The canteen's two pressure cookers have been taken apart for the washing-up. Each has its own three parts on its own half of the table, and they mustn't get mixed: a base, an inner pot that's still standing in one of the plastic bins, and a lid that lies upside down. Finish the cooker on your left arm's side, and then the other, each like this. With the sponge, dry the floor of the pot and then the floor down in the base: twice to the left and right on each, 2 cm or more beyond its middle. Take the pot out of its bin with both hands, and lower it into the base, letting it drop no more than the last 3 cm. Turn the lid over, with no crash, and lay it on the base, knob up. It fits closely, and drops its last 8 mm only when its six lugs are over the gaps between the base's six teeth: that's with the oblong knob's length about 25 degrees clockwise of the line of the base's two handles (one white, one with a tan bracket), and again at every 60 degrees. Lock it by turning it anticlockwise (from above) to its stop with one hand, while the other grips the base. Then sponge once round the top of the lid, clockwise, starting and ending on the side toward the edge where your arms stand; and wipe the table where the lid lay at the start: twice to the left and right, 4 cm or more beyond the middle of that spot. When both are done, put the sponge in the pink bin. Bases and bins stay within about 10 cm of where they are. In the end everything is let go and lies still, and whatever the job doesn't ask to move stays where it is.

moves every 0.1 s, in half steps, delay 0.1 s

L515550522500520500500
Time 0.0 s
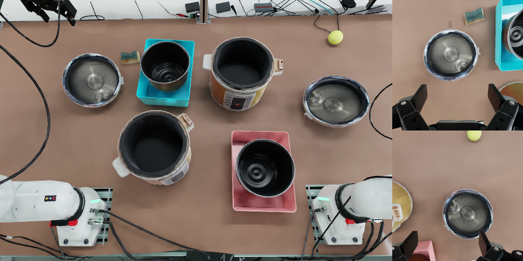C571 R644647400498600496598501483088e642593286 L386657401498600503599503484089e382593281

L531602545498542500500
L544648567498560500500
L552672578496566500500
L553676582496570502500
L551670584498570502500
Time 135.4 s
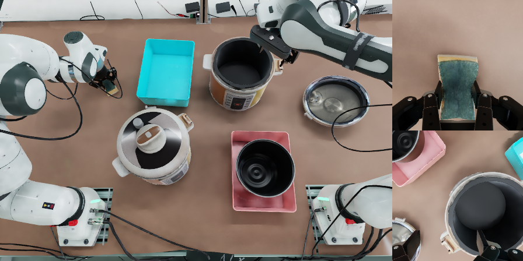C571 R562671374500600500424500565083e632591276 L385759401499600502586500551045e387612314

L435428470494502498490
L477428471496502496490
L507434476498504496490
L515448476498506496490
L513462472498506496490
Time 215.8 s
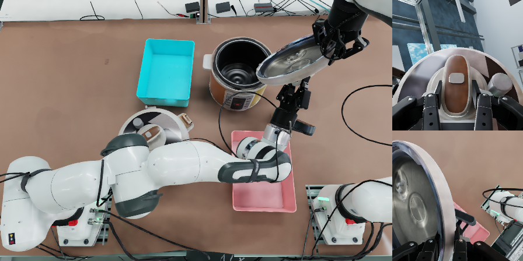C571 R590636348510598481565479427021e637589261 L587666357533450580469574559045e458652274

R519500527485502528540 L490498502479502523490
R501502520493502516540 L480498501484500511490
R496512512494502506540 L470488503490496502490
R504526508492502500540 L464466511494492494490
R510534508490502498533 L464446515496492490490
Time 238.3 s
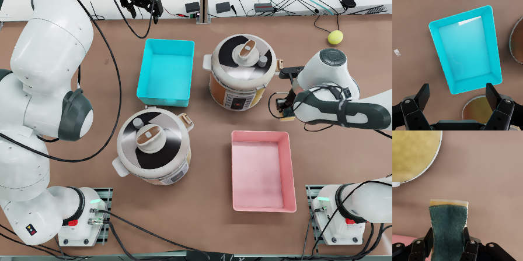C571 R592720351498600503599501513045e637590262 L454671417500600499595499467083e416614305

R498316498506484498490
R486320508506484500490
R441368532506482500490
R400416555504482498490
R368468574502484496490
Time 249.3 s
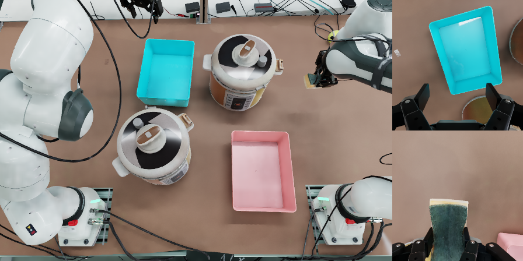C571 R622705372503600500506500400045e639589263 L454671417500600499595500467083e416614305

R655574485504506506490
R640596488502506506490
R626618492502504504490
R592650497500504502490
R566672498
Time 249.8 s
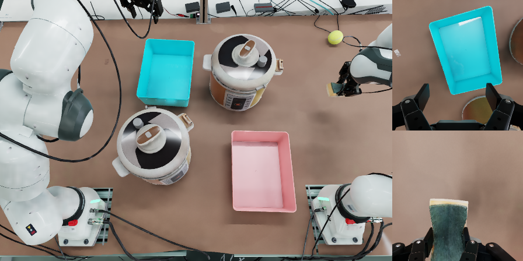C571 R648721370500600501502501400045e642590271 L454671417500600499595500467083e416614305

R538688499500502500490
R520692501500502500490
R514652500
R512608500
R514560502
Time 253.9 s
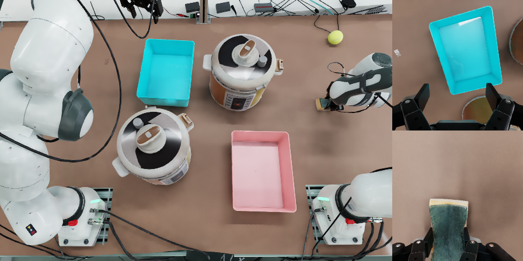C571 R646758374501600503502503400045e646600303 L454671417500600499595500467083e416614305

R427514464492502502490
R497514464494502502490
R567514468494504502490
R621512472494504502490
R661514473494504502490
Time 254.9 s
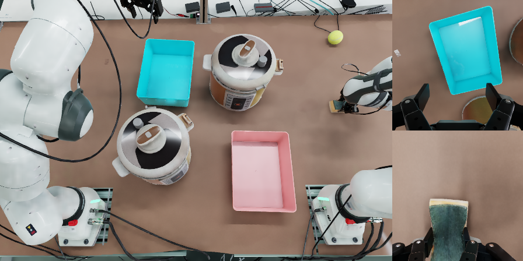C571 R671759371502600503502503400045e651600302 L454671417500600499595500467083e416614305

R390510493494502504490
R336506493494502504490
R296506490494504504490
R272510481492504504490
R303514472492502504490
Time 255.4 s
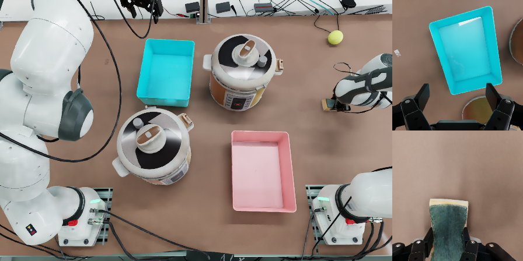C571 R653758374501600503501503400045e647600303 L454671417500600499595500467083e416614305

R343514465492502502490
R427514462492502502490
R493514462492502502490
R563514468494504502490
R617512472494504502490
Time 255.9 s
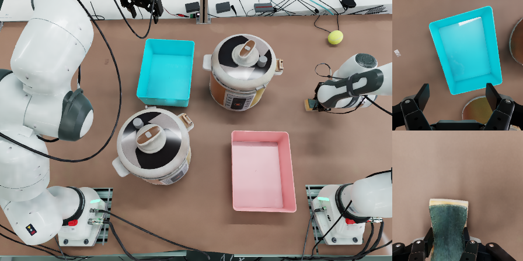C571 R641759373501600502502502400045e643600303 L454671417500600499595500467083e416614305

R657514473494504502490
R681518474494504502490
R655518473494506502490
R619520474492506502490
R519518483492504504490
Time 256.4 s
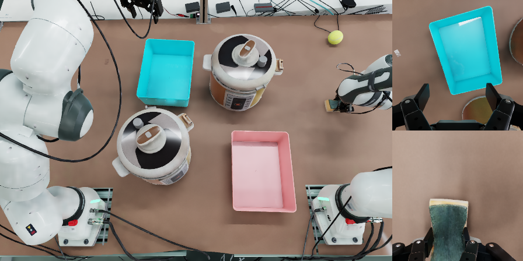C571 R669758371501600503502503400045e650600303 L454671417500600499595500467083e416614305

R436514490492502504490
R386498492494502504490
R356482493494502504490
R368452488494504504490
R397426481492502504490
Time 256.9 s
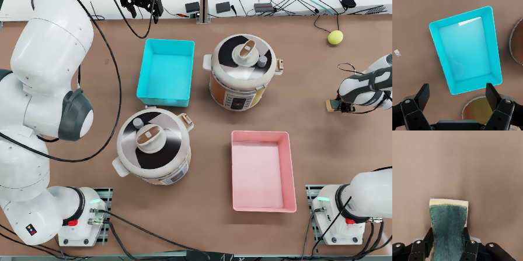C571 R660758372501600502502502400045e649600302 L454671417500600499595500467083e416614305

R437430478494504504490
R470432485
R486444488
R486456488
R482462489
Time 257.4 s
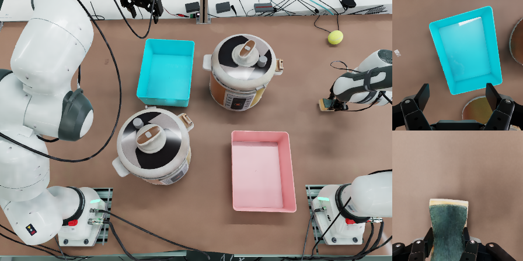C571 R655754371500600500502500400045e646597298 L454671417500600499595500467083e416614305

R480464491
R482464495
R484468499
R490476502
R496488502
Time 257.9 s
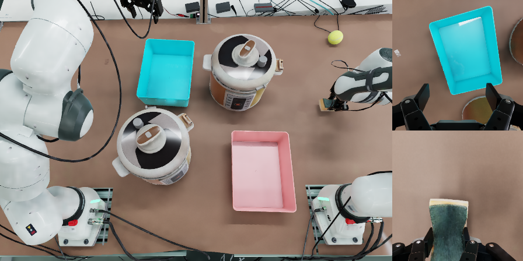C571 R652750369500600499501499400045e645596294 L454671417500600499595500467083e416614305

hold
R502504504
R502506504
R500506506
R500506506
R500506506
R500506506
R500506506
R500506506
R500506506
R492452500500474500490
R484398493500448500490
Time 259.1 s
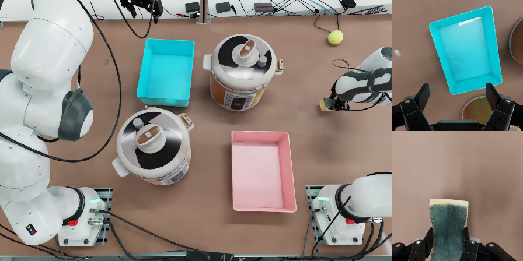C571 R652748369500600500502500400045e644594289 L454671417500600499595500467083e416614305

R451368468500422500490
R420348441504410500490
R387374408504410498490
R370410382506412496490
R364446368506416496490
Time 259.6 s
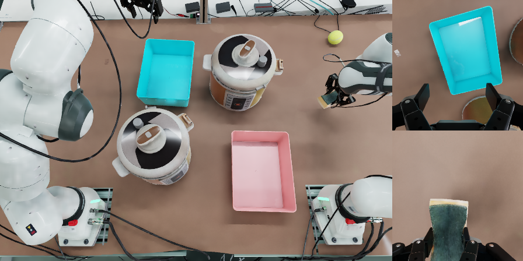C571 R636729363498600498550500414045e643590272 L454671417500600499595500467083e416614305

R368466364504418496490
R372472368504420496490
R372472376504422498490
R370470380504422500490
R370470382504422500490
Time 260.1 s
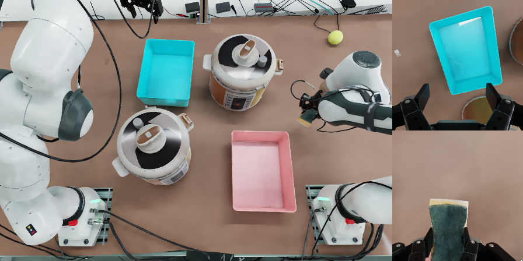C571 R608725341500600498586499450045e644589254 L454671417500600499595500467083e416614305

R372470384506424500490
R374470384506424502490
R374474386504424502490
R375476388504422502490
R383510400502420500490
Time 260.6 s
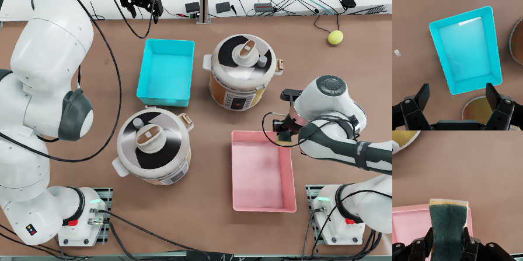C571 R580722320500600499600500497045e646590248 L454671417500600499595500467083e416614305

R389542410502420500490
R420600441500430500490
R445648466498440500490
R474680489496452498490
R494694500496458496490
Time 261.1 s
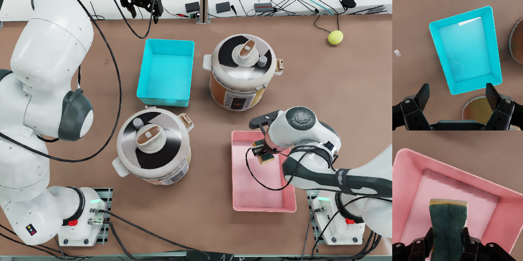C571 R565736307499600502592501539045e638590259 L454671417500600499595500467083e416614305

R500654502496470496490
R500612502496482498490
R494564508498492500490
R492532514
R494510514502498502530
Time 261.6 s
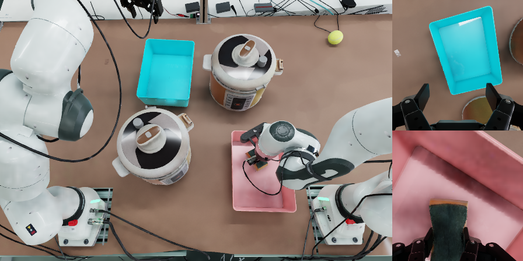C571 R566758306501600499587499550045e620594280 L454671417500600499595500467083e416614305

R494502514504498504530
R496502512502498504530
R498502510502498502521
R500504508502498502509
R500504506
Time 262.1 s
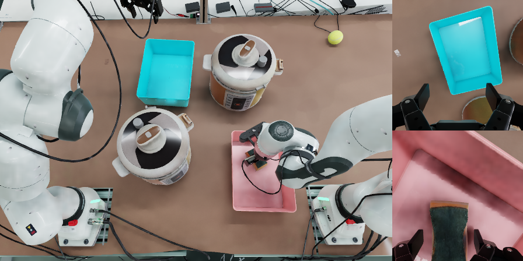C571 R565758307500600499586500550075e619595282 L454671417500600499595500467083e416614305

R502504506
R502504504
hold
hold
hold
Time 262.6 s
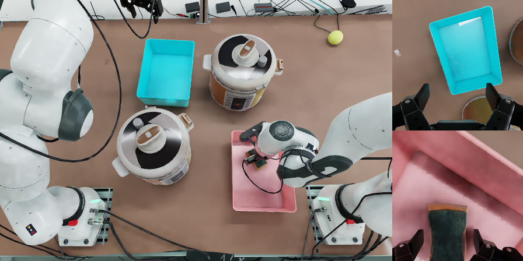C571 R565758308500600500586500551075e619595282 L454671417500600499595500467083e416614305

hold
R500450498
R500402498
R502346500
R508302502
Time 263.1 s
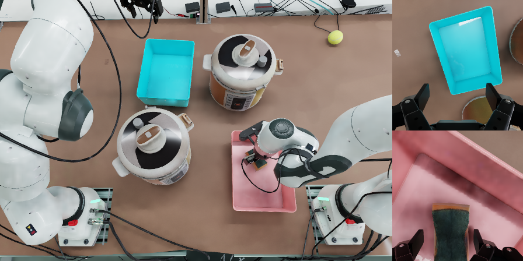C571 R563752308500600497587502549075e624593275 L454671417500600499595500467083e416614305

R514278498506496500500
R516272489506496502500
R513294478
R507318472500496506500
R503364470496496506500
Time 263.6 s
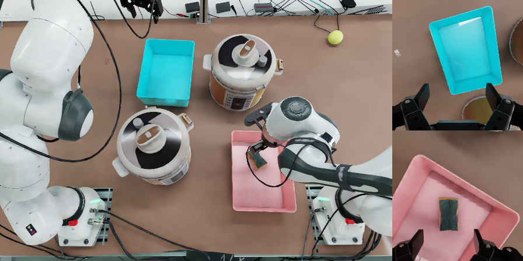C571 R565716311503600503587496549075e644590249 L454671417500600499595500467083e416614305

R499402468492496506500
R495442468490496506500
R493468466490494506500
R493482466490494506500
R493486466490494506500
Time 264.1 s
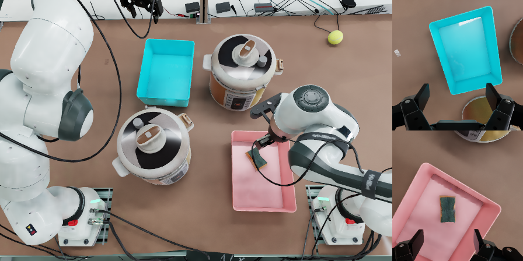C571 R566705312503600505588496548075e651592240 L454671417500600499595500467083e416614305

R493486466490494506500
R493486466490494506500
R495484472492494506500
R497486480496496504500
R500490490
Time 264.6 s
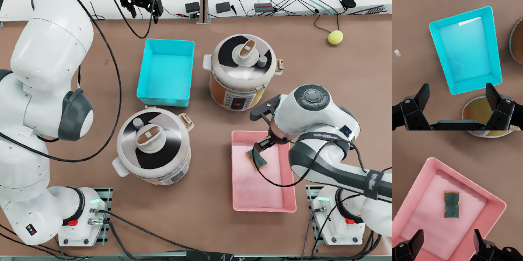C571 R565704308501600500586499551075e652592240 L454671417500600499595500467083e416614305

R502494496
hold
R502504502
R502506502
R502506502
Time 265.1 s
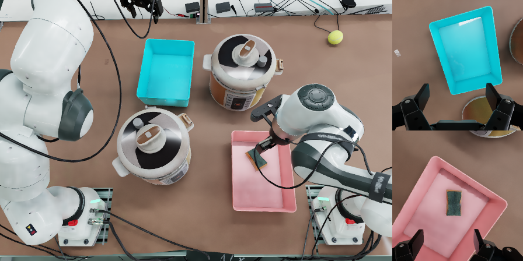C571 R565703307500600500586500551075e653593239 L454671417500600499595500467083e416614305

R502506502
R502506502
R500504502
R498504502
R498502504
R498502504
R498502504
R498502504
R498502504
R498502504
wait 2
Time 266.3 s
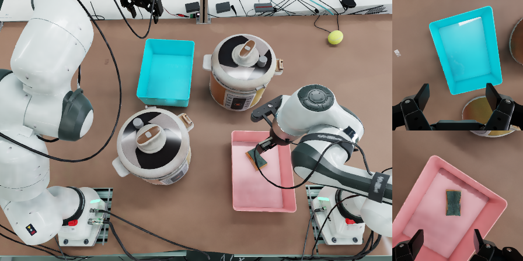C571 R565703307500600500586500551075e653593239 L454671417500600499595500467083e416614305

hold
hold
hold
hold
hold
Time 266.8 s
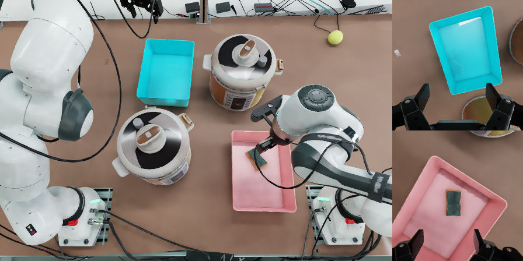C571 R565703307500600500586500551075e653593239 L454671417500600499595500467083e416614305

done
